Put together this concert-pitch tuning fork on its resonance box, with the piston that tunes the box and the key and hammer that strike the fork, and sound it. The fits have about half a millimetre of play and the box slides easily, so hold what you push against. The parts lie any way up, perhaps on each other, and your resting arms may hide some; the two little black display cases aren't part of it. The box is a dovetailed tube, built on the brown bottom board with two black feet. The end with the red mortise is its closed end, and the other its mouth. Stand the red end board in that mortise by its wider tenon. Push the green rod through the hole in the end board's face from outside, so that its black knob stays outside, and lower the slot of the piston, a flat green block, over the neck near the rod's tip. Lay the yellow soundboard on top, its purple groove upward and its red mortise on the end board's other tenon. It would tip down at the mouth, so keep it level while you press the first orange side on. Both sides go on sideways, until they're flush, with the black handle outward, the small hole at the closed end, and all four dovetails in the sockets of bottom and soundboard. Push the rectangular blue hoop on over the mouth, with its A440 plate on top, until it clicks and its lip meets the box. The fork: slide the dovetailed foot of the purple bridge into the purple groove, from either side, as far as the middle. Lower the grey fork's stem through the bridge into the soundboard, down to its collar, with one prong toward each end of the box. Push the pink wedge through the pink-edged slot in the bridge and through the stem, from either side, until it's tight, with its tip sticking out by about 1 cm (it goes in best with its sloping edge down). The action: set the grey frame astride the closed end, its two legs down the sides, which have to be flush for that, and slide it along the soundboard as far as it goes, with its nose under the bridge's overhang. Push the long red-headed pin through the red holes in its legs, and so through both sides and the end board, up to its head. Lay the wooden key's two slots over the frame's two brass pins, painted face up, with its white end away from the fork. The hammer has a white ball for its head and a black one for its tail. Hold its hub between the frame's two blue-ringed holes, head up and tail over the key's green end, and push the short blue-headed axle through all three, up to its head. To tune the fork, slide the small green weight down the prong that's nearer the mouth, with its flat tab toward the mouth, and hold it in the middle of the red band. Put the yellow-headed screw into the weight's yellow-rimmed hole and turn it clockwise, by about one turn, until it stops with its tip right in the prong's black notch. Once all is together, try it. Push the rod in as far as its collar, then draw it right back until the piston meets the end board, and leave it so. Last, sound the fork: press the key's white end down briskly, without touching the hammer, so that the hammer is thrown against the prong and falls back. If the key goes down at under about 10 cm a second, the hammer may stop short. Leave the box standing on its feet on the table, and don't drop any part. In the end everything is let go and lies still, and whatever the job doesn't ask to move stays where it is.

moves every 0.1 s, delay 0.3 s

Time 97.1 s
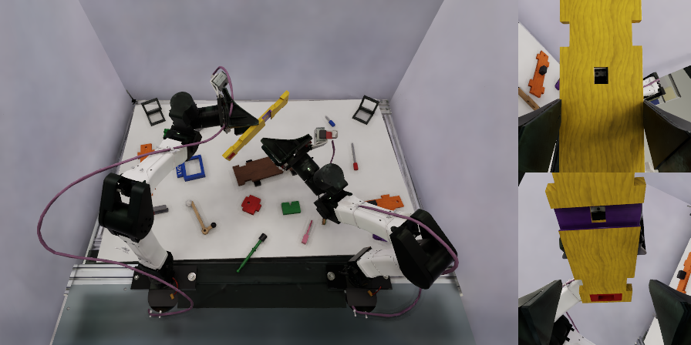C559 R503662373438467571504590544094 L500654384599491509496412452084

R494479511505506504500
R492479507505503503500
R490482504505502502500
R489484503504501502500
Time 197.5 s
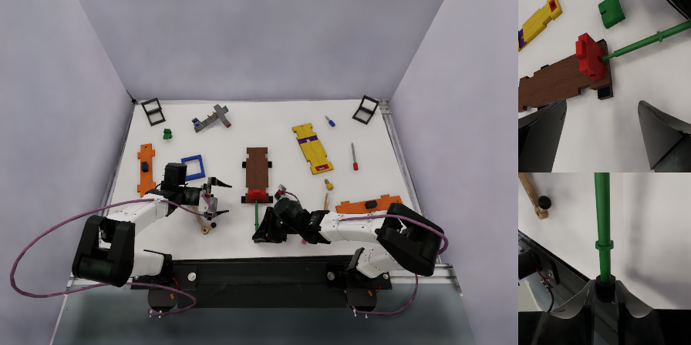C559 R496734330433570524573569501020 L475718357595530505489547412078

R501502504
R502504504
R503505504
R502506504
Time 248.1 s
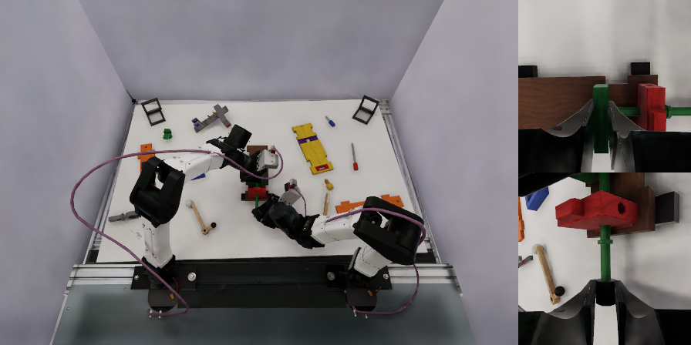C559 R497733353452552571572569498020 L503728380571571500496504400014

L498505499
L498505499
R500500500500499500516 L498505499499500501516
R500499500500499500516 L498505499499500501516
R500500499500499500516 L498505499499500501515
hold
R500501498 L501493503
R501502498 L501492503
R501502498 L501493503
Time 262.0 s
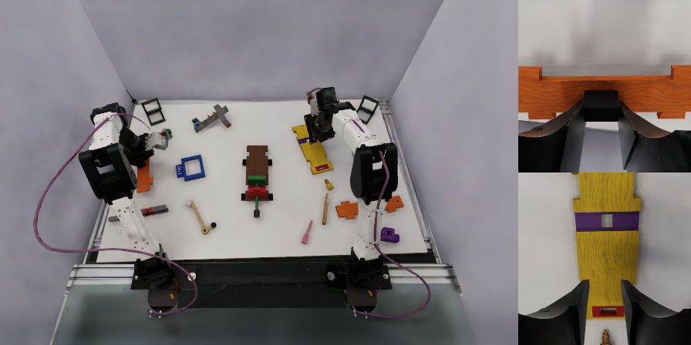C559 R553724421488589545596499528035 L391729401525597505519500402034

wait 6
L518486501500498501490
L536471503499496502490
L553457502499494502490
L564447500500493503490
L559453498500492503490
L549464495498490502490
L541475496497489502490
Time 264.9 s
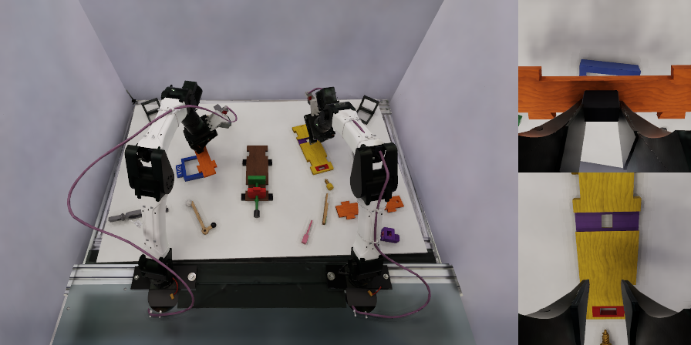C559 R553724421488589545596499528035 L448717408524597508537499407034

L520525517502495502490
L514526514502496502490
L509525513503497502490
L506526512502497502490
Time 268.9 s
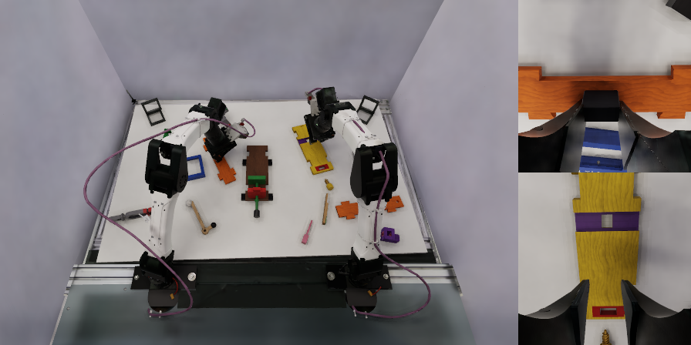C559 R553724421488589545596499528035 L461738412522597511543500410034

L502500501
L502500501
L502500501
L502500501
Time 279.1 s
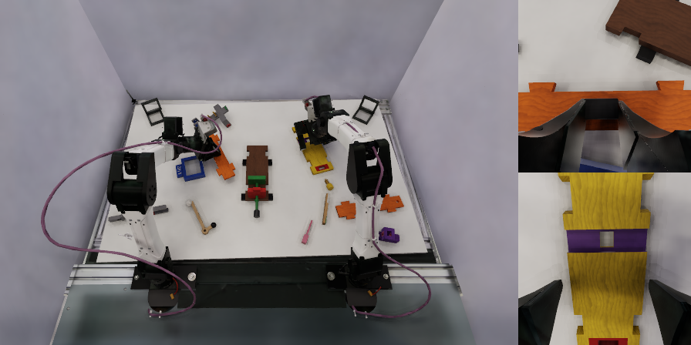C559 R552736424487589545596499528094 L462726413581544539543501410034

R501497501
R501497501
R500497501
R500497501
R500497501
R500497501
R500497501
R499500502
R499502503
R499505503
R499507505
R498509505
R498512505
R499511504
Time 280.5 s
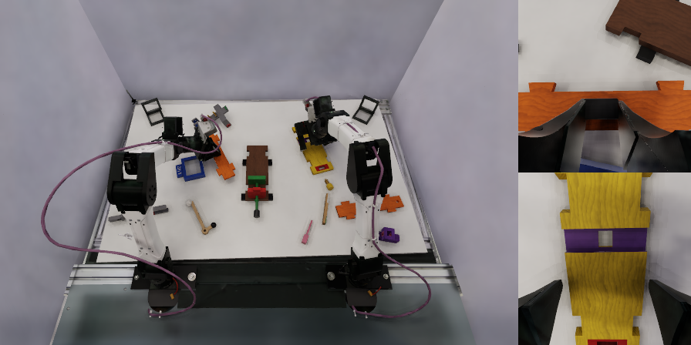C559 R552736424487589545596500528094 L462726413581544539543501410034

R499509503
R499506503
R499504503
R499505502
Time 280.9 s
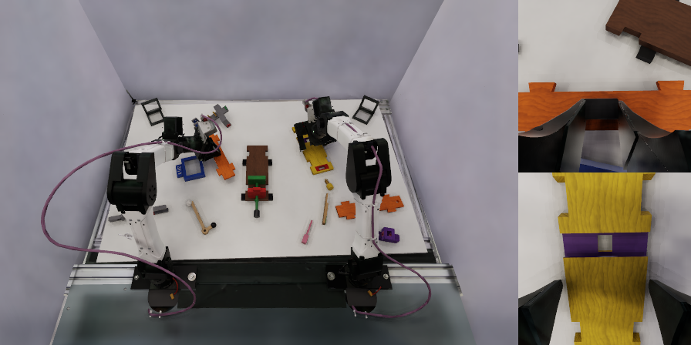C559 R552738425487589545596500528094 L462726413581544539543501410034

R499505502
R499504502
R499503501
hold
R499498502
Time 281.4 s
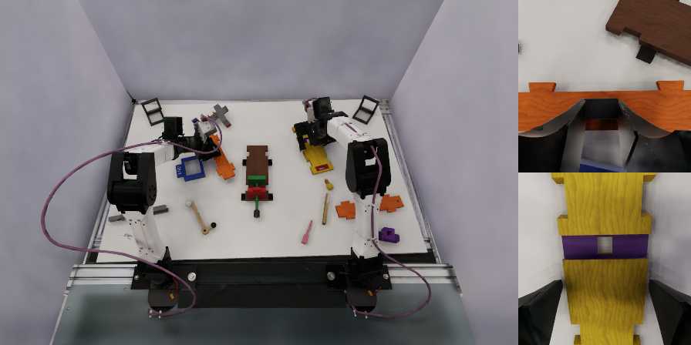C559 R552739425487589545596500528094 L462726413581544539543501410034

R499497502
R499497502
R499497502
R499498501
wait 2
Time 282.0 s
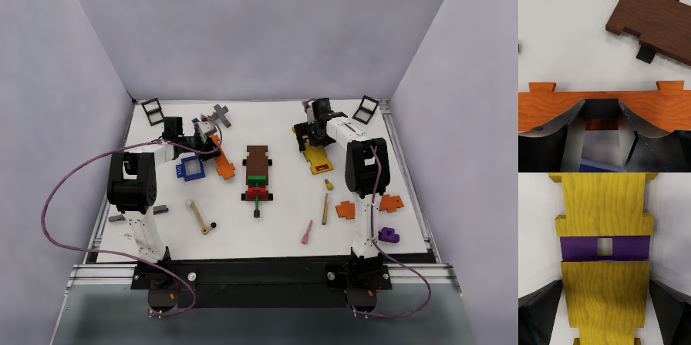C559 R552740425487589544596500528094 L462726413581544539543501410034

hold
R500500500500500500460
R500500499500500500460
R500500500500500500460
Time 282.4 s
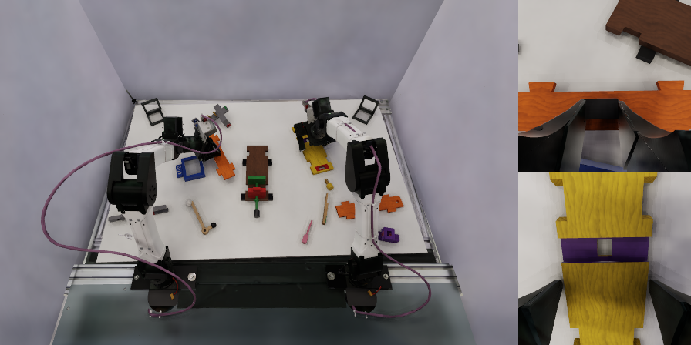C559 R552739426487589545596500528094 L462726413581544539543501410034

R500500500500500499460
R500500500500500499460
R500491500
R501482500
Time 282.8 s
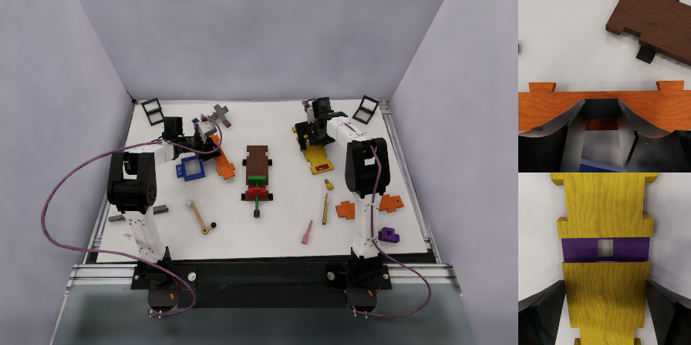C559 R552739426487589545596500528084 L462726413581544539543501410034

R501474499
R500468499
R501473498
R501479496
R501484496
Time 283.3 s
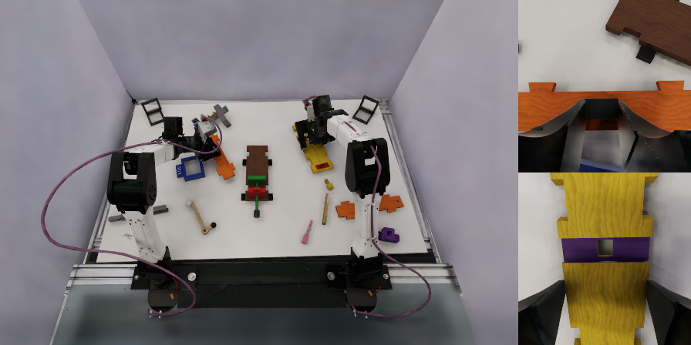C559 R552737426487589545596500528084 L462726413581544539543501410034

R501487496
R501486497
R501485499
R501485499
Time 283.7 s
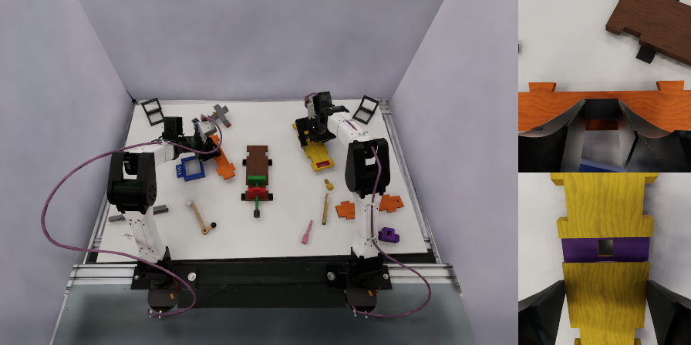C559 R552734426487589544596500528084 L462726413581544539543501410034

R501485501
R500486502
R500490503
R500496502
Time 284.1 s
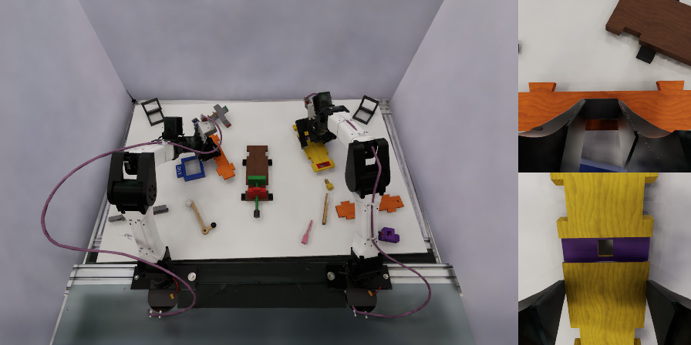C559 R552734425488590542596500528084 L462726413581544539543501410034

R501502501
R501504500
R501504500
R501504500
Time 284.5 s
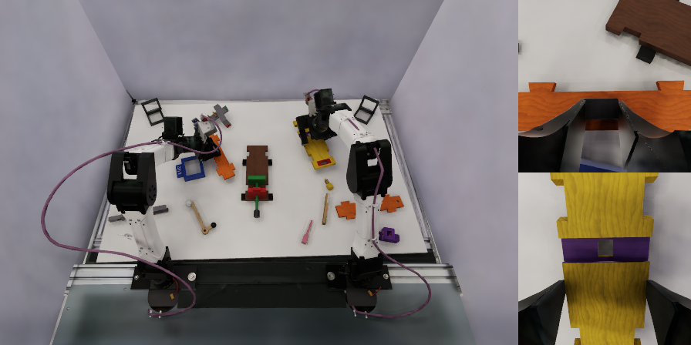C559 R552730426487588545596500528084 L462726413581544539543501410034

R500504500
R500504499
R500504499
R500504500
R500504499
R500504499 L499485498494497498490
R500504500 L498470497488494497490
R500504500 L498467497487493497490
R500504500 L497455494485491496490
R500504499 L496450488483490496490
R500503500 L496452486483491496490
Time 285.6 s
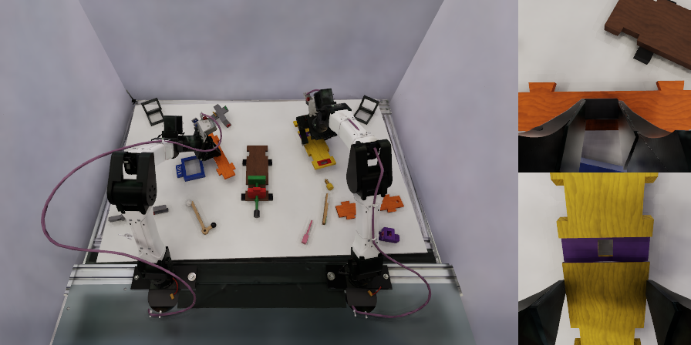C559 R552730426488588545596499528084 L462723414580546538545494411034

R500504499 L496449483483490496490
R500504499 L495450479481490496490
R500503500 L495455476481490496490
R500503500 L495453473480489496490
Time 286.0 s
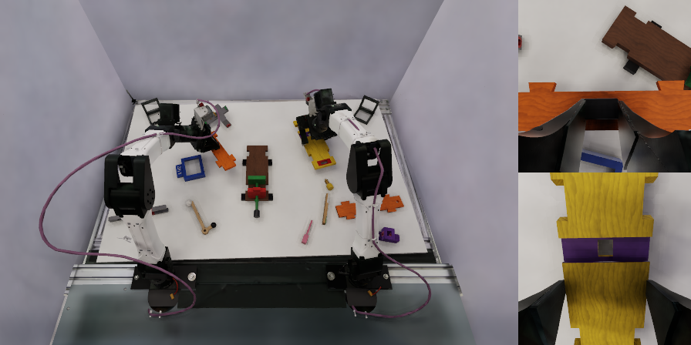C559 R552730426488588545596499528084 L462712413579548538550483415034

R500503500 L496452469479488496490
R500503500 L496460471481489497490
R500503500 L497460469480488496490
R500503500 L497461467478487496490
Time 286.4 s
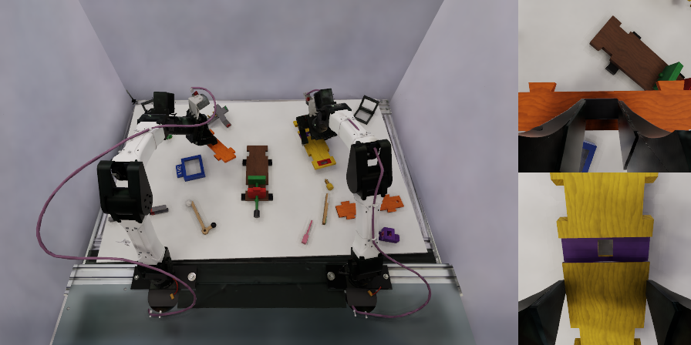C559 R552730426488588545596499528084 L461701409578551536556469423034

R500502500 L498464466475485495490
L498466466474484495490
L499476469474484495490
L501484472473483496490
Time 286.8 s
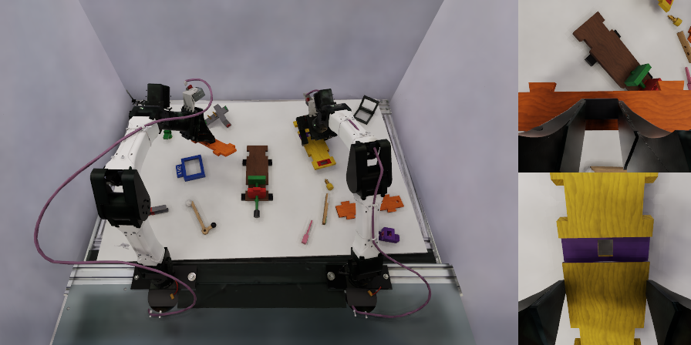C559 R552730426488589545596499528084 L461691403576555535562455436034

L502493479473483496490
L503498483474483496490
L505503488475483496490
L506508491475483497490
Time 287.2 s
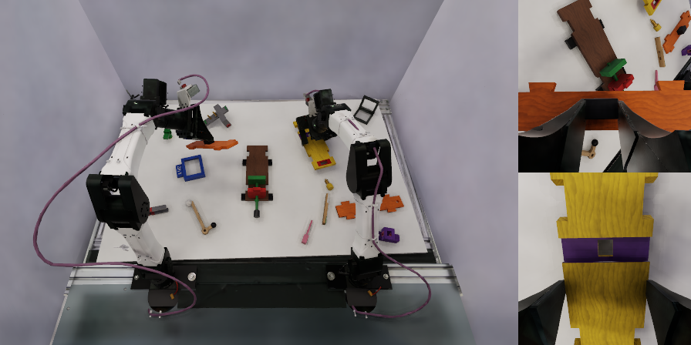C559 R552731426488589545596499528084 L460686397573560532568440457034

L508514494474483497490
L509519496473482497490
L509524497472482497490
L510526496472482498490
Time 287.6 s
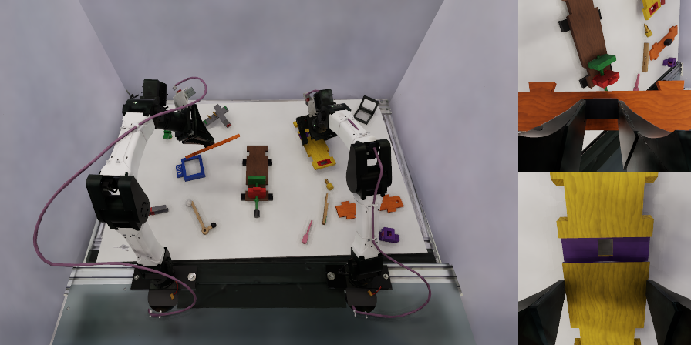C559 R552731426488589545596499528084 L460686395570565531571432482034

L509528495473482498490
L509529495472482498490
L509531495472481499490
L509531497473481499490
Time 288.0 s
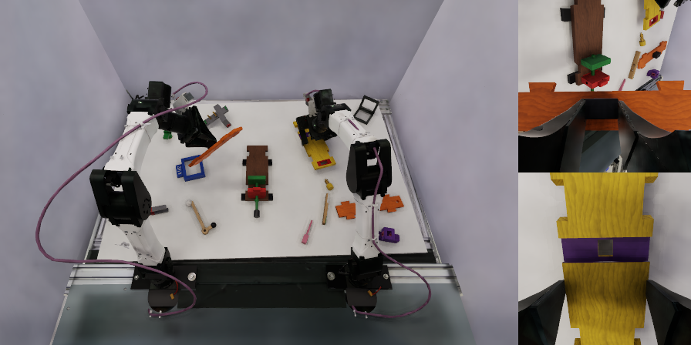C559 R552731426488589545596499528084 L462690396567569528570429508034

L509531496474481499490
L509531496474481500490
R487494497499502501490 L508528497477482500490
R473487494498504501490 L507527497479484501490
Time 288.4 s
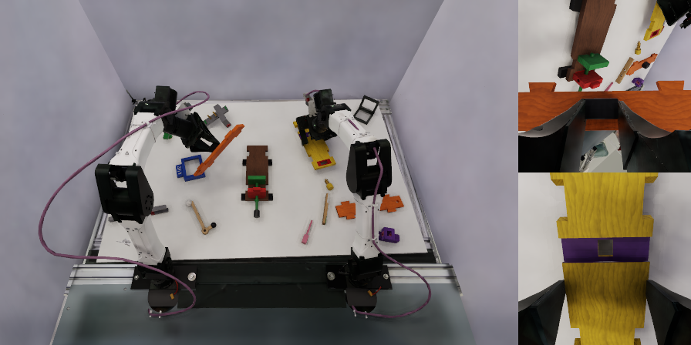C559 R552731426488589545596499528084 L463698396563575522565434538034

R462481492497506501490 L506525496480485501490
R466482493498504501490 L505520495485489501490
R465479490498505501490 L506521495485489501490
R470481486497508500490 L506522494485489501490
